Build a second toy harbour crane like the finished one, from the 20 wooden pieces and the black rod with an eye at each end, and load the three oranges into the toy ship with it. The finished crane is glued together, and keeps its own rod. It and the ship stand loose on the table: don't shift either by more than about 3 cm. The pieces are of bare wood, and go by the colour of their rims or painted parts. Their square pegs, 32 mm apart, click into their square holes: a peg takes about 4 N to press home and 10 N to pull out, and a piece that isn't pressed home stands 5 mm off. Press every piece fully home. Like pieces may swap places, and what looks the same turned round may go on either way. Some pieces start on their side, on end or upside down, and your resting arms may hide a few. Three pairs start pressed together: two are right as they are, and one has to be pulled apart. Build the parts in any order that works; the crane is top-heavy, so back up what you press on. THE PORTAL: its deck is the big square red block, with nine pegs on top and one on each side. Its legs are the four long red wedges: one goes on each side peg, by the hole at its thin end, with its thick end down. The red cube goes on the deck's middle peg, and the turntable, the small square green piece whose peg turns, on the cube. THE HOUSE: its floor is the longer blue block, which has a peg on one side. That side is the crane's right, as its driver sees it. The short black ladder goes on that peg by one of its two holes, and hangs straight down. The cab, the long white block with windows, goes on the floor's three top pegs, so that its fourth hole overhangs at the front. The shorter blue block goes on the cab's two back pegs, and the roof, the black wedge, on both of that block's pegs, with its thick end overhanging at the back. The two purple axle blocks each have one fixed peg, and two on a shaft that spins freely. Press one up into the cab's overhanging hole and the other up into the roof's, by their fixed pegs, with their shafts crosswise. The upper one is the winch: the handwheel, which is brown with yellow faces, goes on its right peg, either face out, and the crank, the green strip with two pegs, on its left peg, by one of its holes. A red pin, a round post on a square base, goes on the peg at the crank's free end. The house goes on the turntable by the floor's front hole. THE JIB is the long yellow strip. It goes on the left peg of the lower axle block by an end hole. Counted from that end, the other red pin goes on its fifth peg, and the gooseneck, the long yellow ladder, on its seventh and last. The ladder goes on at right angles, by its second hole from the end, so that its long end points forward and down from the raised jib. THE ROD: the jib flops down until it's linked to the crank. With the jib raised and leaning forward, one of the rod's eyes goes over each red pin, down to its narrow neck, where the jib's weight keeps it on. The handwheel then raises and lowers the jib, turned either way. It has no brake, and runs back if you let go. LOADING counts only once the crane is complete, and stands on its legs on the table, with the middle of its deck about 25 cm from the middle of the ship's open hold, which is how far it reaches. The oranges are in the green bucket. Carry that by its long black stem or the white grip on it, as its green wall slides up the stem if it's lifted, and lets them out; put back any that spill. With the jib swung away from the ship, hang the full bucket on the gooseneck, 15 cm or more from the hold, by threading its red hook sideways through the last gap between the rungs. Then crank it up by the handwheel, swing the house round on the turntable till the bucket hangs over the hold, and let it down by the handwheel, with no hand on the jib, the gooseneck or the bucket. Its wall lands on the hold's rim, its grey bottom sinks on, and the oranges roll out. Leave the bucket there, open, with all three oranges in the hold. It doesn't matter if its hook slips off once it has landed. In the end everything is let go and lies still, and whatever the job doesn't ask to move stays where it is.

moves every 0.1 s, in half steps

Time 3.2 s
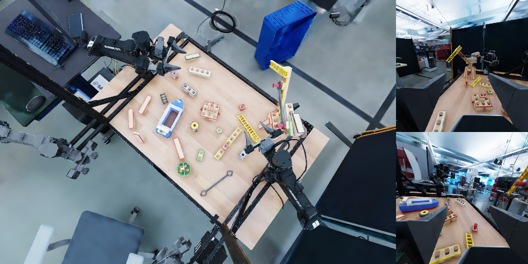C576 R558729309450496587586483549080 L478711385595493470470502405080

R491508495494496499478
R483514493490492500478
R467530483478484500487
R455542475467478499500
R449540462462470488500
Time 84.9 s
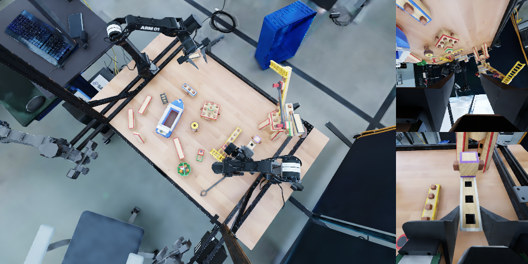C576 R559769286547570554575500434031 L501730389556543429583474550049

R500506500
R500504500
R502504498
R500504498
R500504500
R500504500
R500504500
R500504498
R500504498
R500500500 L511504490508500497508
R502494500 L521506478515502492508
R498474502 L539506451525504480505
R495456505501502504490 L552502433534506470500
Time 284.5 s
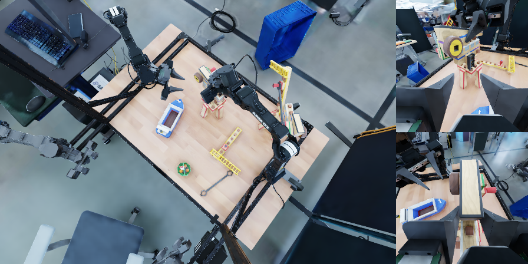C576 R510720360454568557578501562031 L477727362594533492488509401049

R502516498500502502490
R504514497
R504516499498500502490
R502514502494500501490
R503514504491500497490
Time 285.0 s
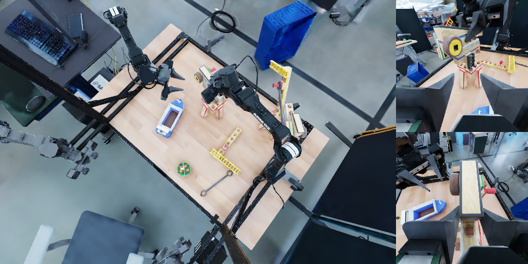C576 R510720360452566558578502562031 L477727362594533492488509401049

R501514504489500496490
R498516502493500493490
R496514501495500493490
R498512498499500492490
R497512496501500492490
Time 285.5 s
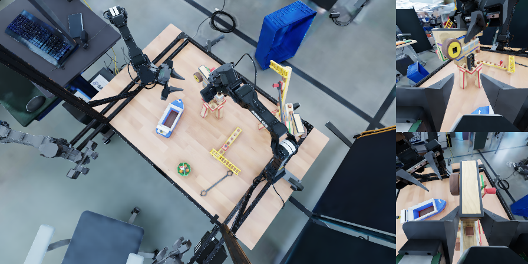C576 R509720361455569557579501562031 L477727362594533492488509401049

R499514494503500493490
R499512494504500497490
R504512497
R504514499498500502490
R504514501
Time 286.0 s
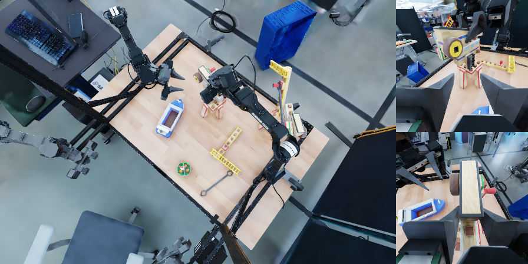C576 R509720360454567559579499562031 L477727362594533492488509401049

R502514500494500501490
R502512500494500499490
R500512500
R500512500
R502512500
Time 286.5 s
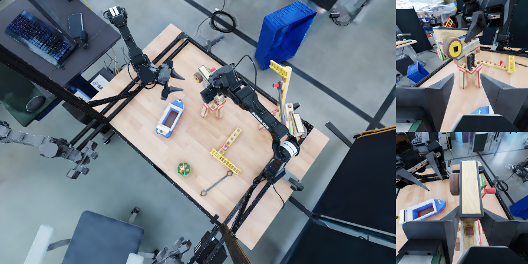C576 R509720360454567558579501562031 L477727362594533492488509401049

R502514500
R502512500
R502512500
R502512500
R500514498
R502514498
R502514498
R500514500
R500510500
R500504500
R503502504498510498490
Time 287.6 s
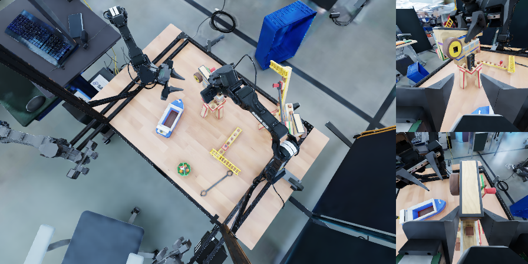C576 R509720361454568558579501561031 L477727362594533492488509401049

R503500506498520498490
R509502507496536499490
R513502508496546501490
R515504508498552500490
R517504507498554500490
